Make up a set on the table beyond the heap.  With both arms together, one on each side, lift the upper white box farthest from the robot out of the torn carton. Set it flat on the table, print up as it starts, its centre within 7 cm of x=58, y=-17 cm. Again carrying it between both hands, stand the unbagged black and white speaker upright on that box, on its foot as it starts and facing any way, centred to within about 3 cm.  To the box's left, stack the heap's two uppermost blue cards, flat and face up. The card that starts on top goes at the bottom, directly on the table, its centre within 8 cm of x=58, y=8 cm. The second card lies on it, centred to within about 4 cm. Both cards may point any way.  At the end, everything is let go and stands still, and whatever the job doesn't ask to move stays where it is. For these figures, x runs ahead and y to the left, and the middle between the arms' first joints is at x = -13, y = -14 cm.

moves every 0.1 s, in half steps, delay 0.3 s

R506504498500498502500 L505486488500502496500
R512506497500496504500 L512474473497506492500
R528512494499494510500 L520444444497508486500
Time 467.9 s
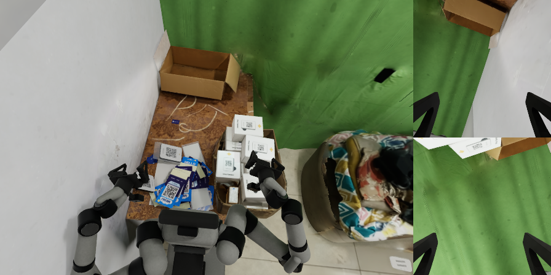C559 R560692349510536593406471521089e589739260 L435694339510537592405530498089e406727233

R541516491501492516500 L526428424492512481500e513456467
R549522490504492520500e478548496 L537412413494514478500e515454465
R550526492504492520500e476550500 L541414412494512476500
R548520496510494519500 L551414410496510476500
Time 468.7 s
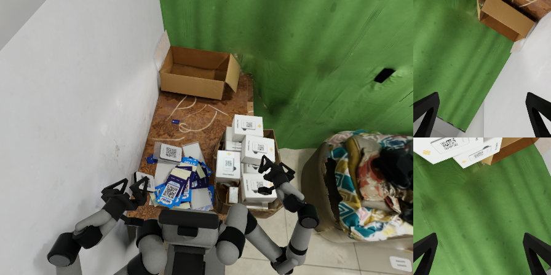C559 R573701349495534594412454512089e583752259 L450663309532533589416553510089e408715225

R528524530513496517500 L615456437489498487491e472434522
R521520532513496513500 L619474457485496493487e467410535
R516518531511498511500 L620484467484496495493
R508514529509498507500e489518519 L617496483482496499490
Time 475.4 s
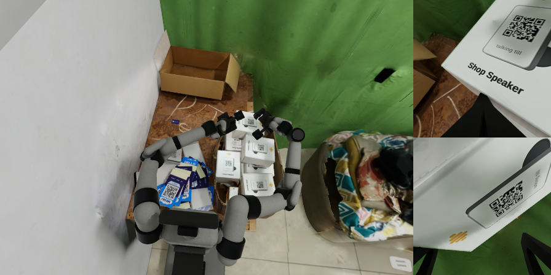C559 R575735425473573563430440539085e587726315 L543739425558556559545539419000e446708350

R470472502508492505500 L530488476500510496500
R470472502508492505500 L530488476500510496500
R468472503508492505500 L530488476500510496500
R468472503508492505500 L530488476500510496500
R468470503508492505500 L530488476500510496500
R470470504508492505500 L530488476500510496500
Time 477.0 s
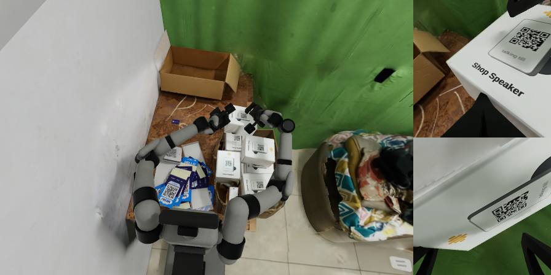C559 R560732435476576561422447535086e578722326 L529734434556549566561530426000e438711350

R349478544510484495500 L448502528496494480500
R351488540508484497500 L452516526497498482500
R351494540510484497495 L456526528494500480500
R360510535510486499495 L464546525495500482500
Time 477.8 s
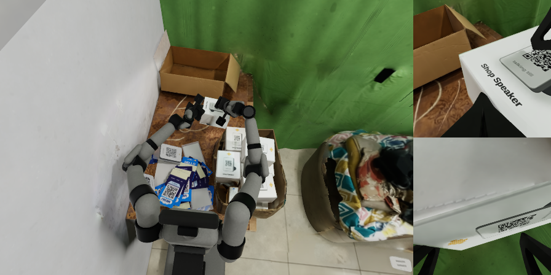C559 R525743451487579560411464528082e556721341 L495744453550541576580512441000e425721345

R407564511508490503500 L524590502495506484500
R416564509506492506500 L534584497497508482500
R420564506506492506500 L540582495497508482500
R424558502509492507500 L543576491497508484500
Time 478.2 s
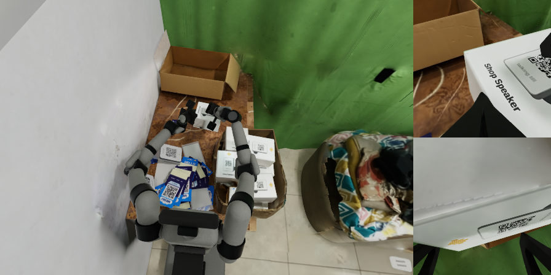C559 R516761454492579560409469528082e549727342 L486764458548540578584505445000e426730344

R428554500509494507500 L547572488499508486500
R430550500509494507500 L551566488499510486500
R430546502509494507500 L551566488499510486500
R432530503509492509500 L553550490499510488500
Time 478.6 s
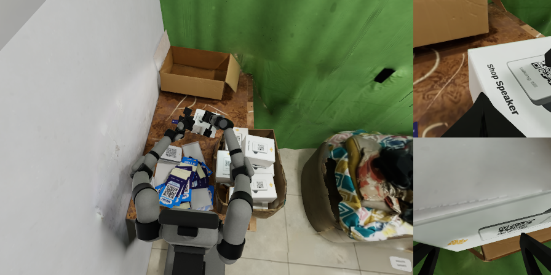C559 R513780453496580560409473530082e544733342 L484783459549539578585497448000e431738343

R434516507509492511500 L556538492501512492500
R439504513509492511500 L558522493504512494500
R439500515511492511500 L558514495504512494500
R441492513509490511500 L556510494504512494500
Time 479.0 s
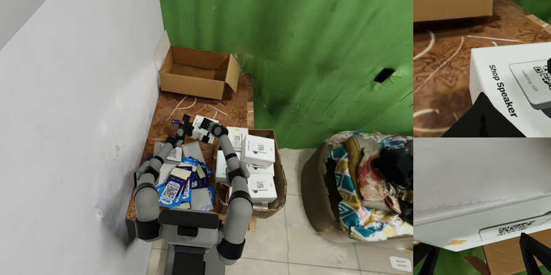C559 R511795452499580560409475532082e540737341 L482798458549539578586493450000e437743343

R442492509507490511500 L558510491502512494500
R456496503505494510500 L549506488500512496500
R464494503505494510500 L539504487498510498500
R482500499503496508500 L519506490498508500500
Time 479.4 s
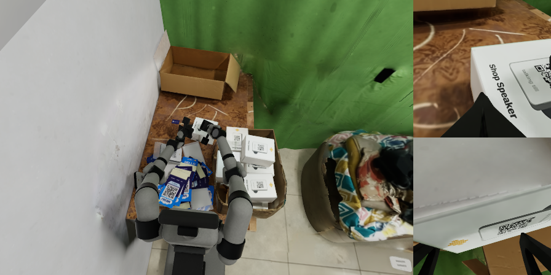C559 R511798453500579562408475531082e537736342 L482803459548537579587493450000e442744344

R500506498500500504500 L502508494498504500500
R506508498 L496508494498502500500
R514508497500502502500 L490508497
R510502499e508492501 L494508496
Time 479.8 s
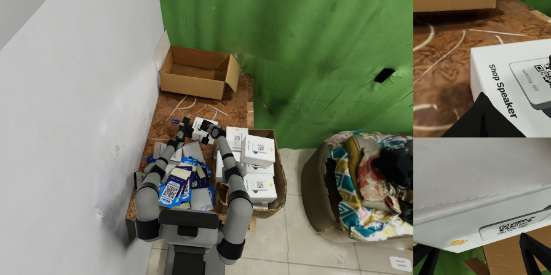C559 R511799454500578562409474532081e537736342 L482803459549537579586492450000e443743345

R506498502e504490502 L498506496
R506498504 L500504498
R504496506 L500504498
R504496506 L498504498
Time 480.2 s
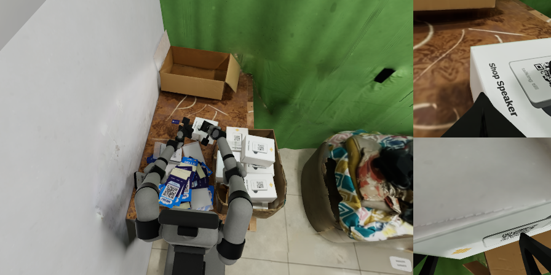C559 R511800453499579562409473532081e537736342 L482803459549537579586492450000e443744345

R506496504 L500504498
R504500502
hold
R500496502
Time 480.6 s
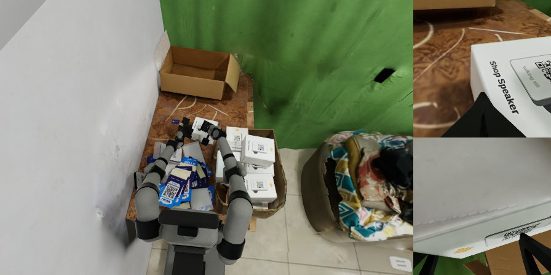C559 R511800453499579562409473532081e537736342 L481804459550538578586492449000e443743345

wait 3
R502496498 L496498496
R506494496 L492496495
R511486489498500500500 L477494488496500504500
R514486479494502498500 L464496481495500508500
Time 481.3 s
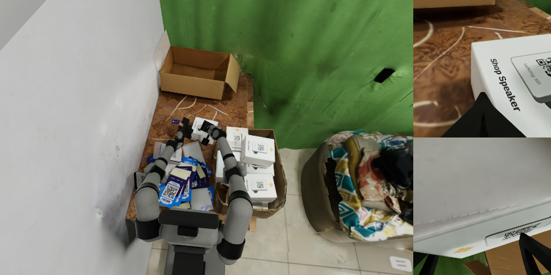C559 R511799453498578562409473531081e539736342 L481804458550538578586492449000e441744344

R498478474482500503500 L453502464486506525500
R478472474475500510500 L446508450479510540500
R458464473469500516500 L447504434474516552500
R436448475470498522500 L444492430474518556500
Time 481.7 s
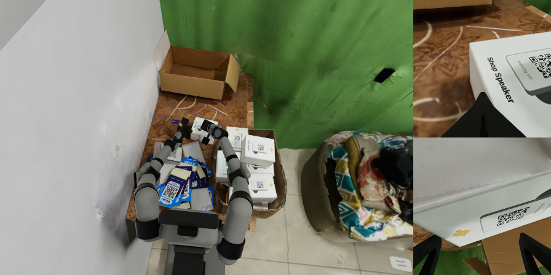C559 R511796450496581559409472532081e542736341 L478804454550545574584495446000e433741342

R427452466470496526495 L444490420472518558514
R430462457470498526495 L443488412472518558507
R434474453468500529487 L446484402472518558509
R430482449466500531490 L448478398472518558500
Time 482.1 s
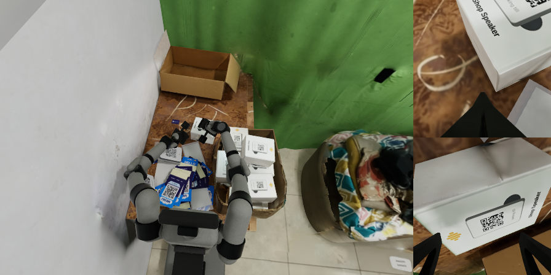C559 R502788444483590540414466538079e540732343 L469805438536574556574514434001e422730341

R416492446464502531481 L449474394474518558511
R405502441462504529487e467532495 L451472387474520558509
R391510438460508529478e457542491 L451476382476524556515
R381516437458510529486 L450480378476526554510
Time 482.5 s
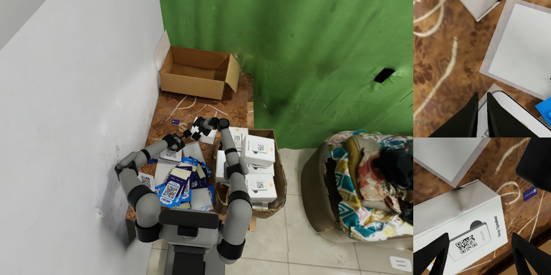C559 R488783435463591520422458547059e536732344 L460803417507593536556526421012e418717340

R373518436458510527478 L446486380478526548516
R364516432458510523486 L447488384479528542511
R368522424455510520480 L443488388479528536515
R371522420455510516488 L439488388478526532510e505440482
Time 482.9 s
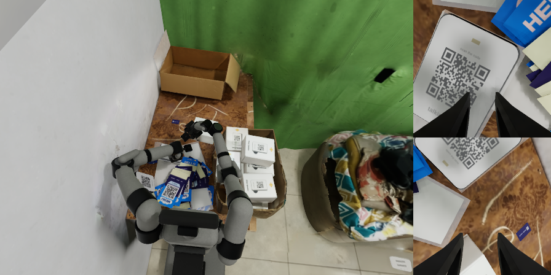C559 R467785425446584500436459565029e529738342 L451800392477595521530527409029e417706338

R377518413455510512486 L439482390478522528510e504440480
R380510407454510508494 L441478390478520526506
R392506398452508506500e467516483 L447474386478516524500
R399500394452508504500e471510484 L434470381478514526500
